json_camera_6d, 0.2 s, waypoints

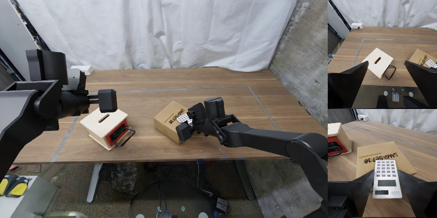R 102 54 648, -44 -7 89, 83 -41 38, 50. L -225 -23 471, -3 -10 99, 100 -6 2, 86. Camera 607, -2 -70 -72
{"right": {"position": [0.102, 0.054, 0.648], "rotation": [-0.335, -0.911, -0.240, 0.831, -0.405, 0.381], "gripper": 0.050}, "left": {"position": [-0.225, -0.023, 0.471], "rotation": [-0.061, -0.993, -0.102, 0.998, -0.064, 0.021], "gripper": 0.086}}

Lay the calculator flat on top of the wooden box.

{"right": {"position": [0.102, 0.054, 0.648], "rotation": [-0.335, -0.911, -0.239, 0.832, -0.405, 0.379], "gripper": 0.007}, "left": {"position": [-0.225, -0.023, 0.471], "rotation": [-0.061, -0.993, -0.103, 0.998, -0.064, 0.022], "gripper": 0.086}}
